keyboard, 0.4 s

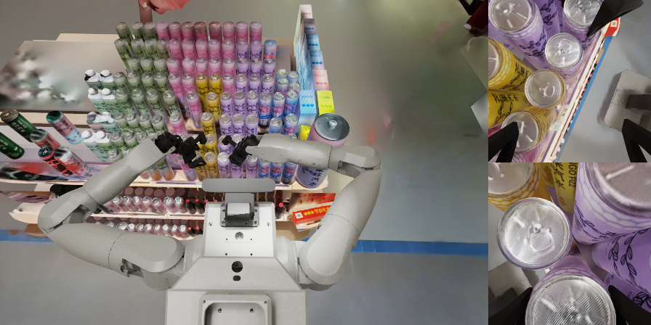R -62 1091 668, -40 89 24, 51 0 86, 61. L -216 1006 622, 50 84 20, 38 -1 -92, 89. Camera 1324, -1 86 50, 100 2 0

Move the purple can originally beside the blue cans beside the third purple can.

R> d2 f1 s12 x41
